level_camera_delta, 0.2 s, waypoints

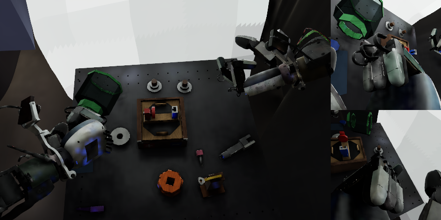R 159 536 478, -33 41 85, 65 -55 52, 44, tips 39 106 68, 42 36 74, 23 74 2, 36 73 -13, 47 71 -29. L -208 595 312, -28 76 59, 91 0 42, 41, tips 34 -105 78, 32 -37 80, 25 -73 17, 41 -70 5, 56 -67 -8. Camera 690, 0 86 50, 100 0 0

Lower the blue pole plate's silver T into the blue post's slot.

R500500500500500500506t500500500i500501500 L487512514500499500507i500500500
